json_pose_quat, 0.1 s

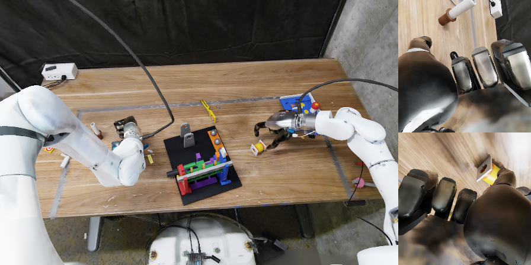R 513 -260 60, -11 23 -97, -90 -43 0, 55, tips -24 -134 241, -23 -201 242, 3 -143 142, 23 -147 143, 40 -148 124. L 576 296 59, 27 80 -53, 95 -32 -1, 41, tips -46 142 233, -46 192 233, -19 151 138, 1 153 133, 18 163 120. Camera 34 36 875, 55 -5 -83, -10 -100 0
{"right": {"position": [0.513, -0.260, 0.060], "rotation": [0.068, -0.838, 0.530, 0.109], "gripper": 0.055, "thumb": [-0.024, -0.134, 0.241], "index": [-0.023, -0.201, 0.242], "middle": [0.003, -0.143, 0.142], "ring": [0.023, -0.147, 0.143], "little": [0.040, -0.148, 0.124]}, "left": {"position": [0.576, 0.296, 0.059], "rotation": [0.284, -0.712, -0.510, -0.390], "gripper": 0.041, "thumb": [-0.046, 0.142, 0.233], "index": [-0.046, 0.192, 0.233], "middle": [-0.019, 0.151, 0.138], "ring": [0.001, 0.153, 0.133], "little": [0.018, 0.163, 0.120]}}

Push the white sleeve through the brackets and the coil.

{"right": {"rotation": [0.067, -0.838, 0.530, 0.109], "gripper": 0.054}, "left": {"position": [0.585, 0.314, 0.049], "rotation": [0.294, -0.708, -0.451, -0.457], "gripper": 0.042, "index": [-0.045, 0.191, 0.233]}}
